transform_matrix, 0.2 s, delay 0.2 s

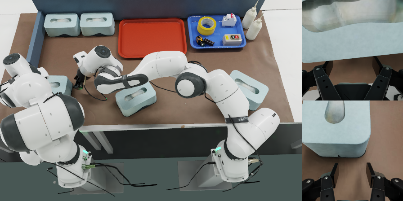R 366 408 45, 1 59 -81, 100 -1 1, 52. L 259 560 49, -7 0 -100, -16 -99 1, 77. Camera -292 11 1175, 43 -1 -90, -2 -100 0
right matrix: 0.008 1.000 0.013 0.366 0.806 -0.014 0.592 0.408 0.592 0.006 -0.806 0.045; gripper: 0.052
left matrix: 0.984 -0.161 -0.074 0.259 -0.161 -0.987 0.005 0.560 -0.074 0.007 -0.997 0.049; gripper: 0.077

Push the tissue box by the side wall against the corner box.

right matrix: -0.009 1.000 -0.009 0.334 0.811 0.012 0.585 0.393 0.585 -0.002 -0.811 0.059
left matrix: 1.000 0.015 -0.020 0.315 0.015 -1.000 0.004 0.545 -0.020 -0.004 -1.000 0.032; gripper: 0.078
